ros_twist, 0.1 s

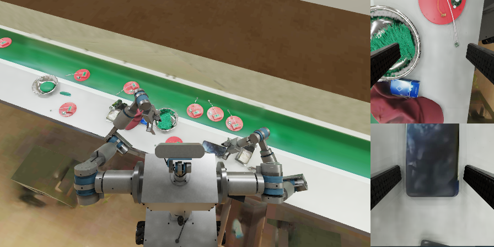R 318 -266 11, 13 36 -92, 94 -34 0, 89. L 426 158 138, -5 -16 -99, -94 33 0, 92. Camera -187 -8 1364, 47 -1 -88, 1 -100 2

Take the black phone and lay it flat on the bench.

right_twist: {linear: {x: 0.000, y: 0.000, z: 0.000}, angular: {x: 0.00, y: 0.00, z: 0.00}}
right_gripper: {position: 0.093}
left_twist: {linear: {x: 0.000, y: 0.000, z: 0.000}, angular: {x: 0.00, y: 0.00, z: 0.00}}
left_gripper: {position: 0.093}
